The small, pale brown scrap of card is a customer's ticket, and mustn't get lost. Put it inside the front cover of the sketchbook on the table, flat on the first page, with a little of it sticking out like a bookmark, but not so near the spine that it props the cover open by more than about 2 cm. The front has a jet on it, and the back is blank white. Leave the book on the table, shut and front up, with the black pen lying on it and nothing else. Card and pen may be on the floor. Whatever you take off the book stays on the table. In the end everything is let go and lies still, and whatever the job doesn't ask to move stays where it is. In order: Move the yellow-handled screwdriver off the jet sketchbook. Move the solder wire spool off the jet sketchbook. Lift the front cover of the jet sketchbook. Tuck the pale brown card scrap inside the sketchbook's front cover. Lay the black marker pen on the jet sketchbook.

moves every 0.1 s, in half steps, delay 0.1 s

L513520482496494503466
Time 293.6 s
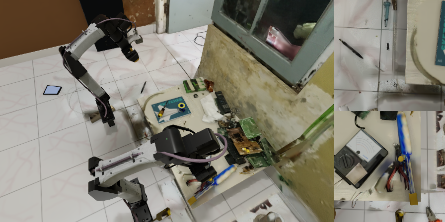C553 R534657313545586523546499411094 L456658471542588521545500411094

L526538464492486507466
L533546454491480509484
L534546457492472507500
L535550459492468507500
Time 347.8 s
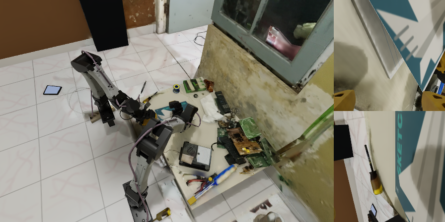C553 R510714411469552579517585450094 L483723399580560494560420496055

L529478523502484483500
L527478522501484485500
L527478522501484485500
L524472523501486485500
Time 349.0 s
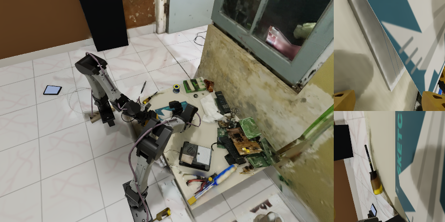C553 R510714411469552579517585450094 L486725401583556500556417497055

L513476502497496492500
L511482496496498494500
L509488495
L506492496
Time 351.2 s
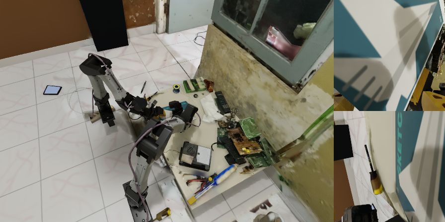C553 R510714411469552579517585451094 L497721404587550499550413503055

L507530503505504509500
L502530501505504509500
L497528501505506509500
L496524498505506507500
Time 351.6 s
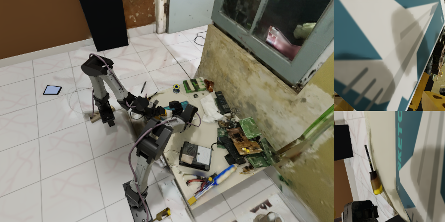C553 R510714411469552579517585451094 L499722404586551499551414503055

L496524498505504507500
L496524498505504507500
L496524498504504506500
L496518498504504506500
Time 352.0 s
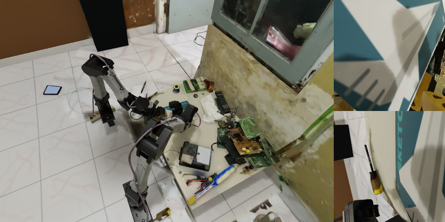C553 R510714411469552579517585451094 L499724404585552499552415501055

L496510498
L498506499
L497506501
L499504502
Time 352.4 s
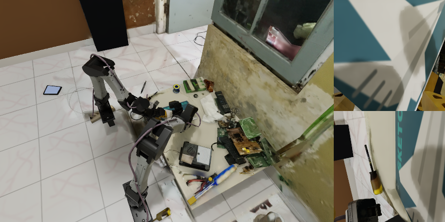C553 R510714411469552579517585451094 L499724404585553498553415500055

hold
hold
hold
hold
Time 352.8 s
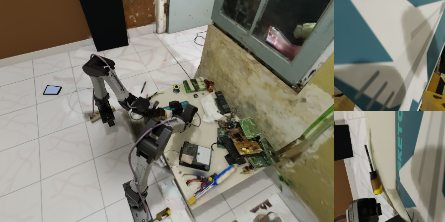C553 R510714411469552579517585451094 L498725404585553499553415499055

hold
L500496500
L500494500
L504492502
L508490502
R501508494 L512490503
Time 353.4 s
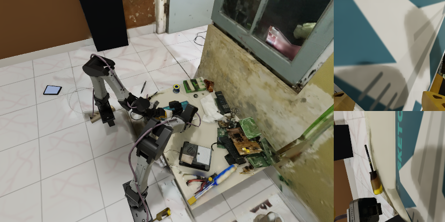C553 R510714411469552579517585451094 L499725405584554499554416499055

R503516490 L513492502
R505522485 L508496502
R507524481
R511518468
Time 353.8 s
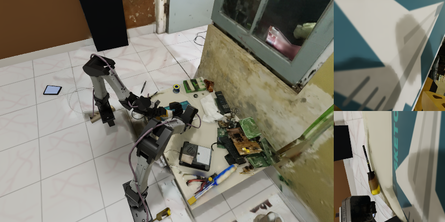C553 R511716409470552580518585451094 L500724405585553499553415500055

R513512455
R518494444496500500486
R518472440494502499486
R520448441488506497471
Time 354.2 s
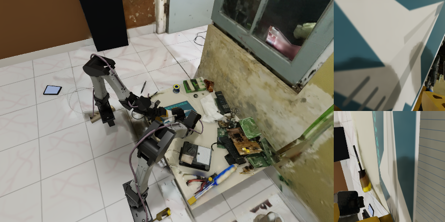C553 R515717400470555578515583446081 L500724405584554498554416500055

R520438441484510497477
R518450458486508493489
R526462461480514490500
R529470454472518489500
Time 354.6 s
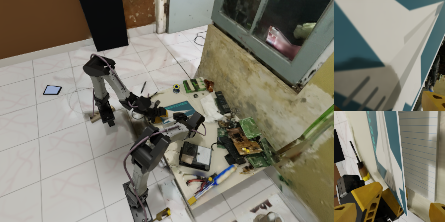C553 R515711390472563572510577437059 L500724405584554498554416500055

R532474444464524487500
R537472442463526484500
R538474441461528483500
R538478436460530487500
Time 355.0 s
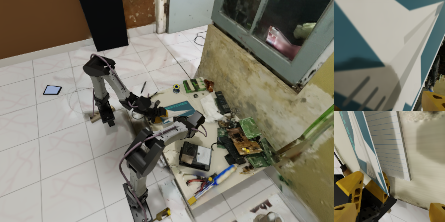C553 R515709380477576561505564423059 L500724405584554498554416500055

R539480434458532486500
R539478434458534486500
R539478432458534486500
R539478430455534487500
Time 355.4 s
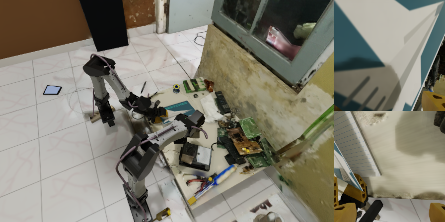C553 R516707368486590542495541409059 L500724405584554498554416500055

R539480428455534487500
R539482428456534485500
R539492430458532486500
R536500435464530487500
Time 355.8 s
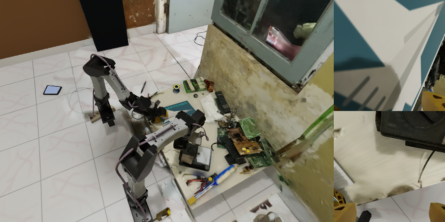C553 R518706356491597521484519403059 L500724405584554498554416500055

R532504447470526488500
R528508456474520490500
R522512460478518491500
R518516462481514493500
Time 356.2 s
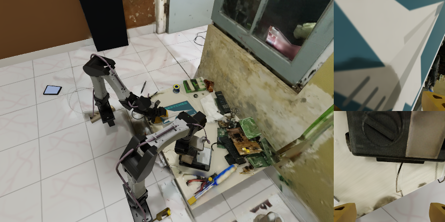C553 R521706351496599512477511403059 L500724405584554498554416500055

R513518464482514496500
R508520466481512498500
R507518468483512498500
R507520468483512498500
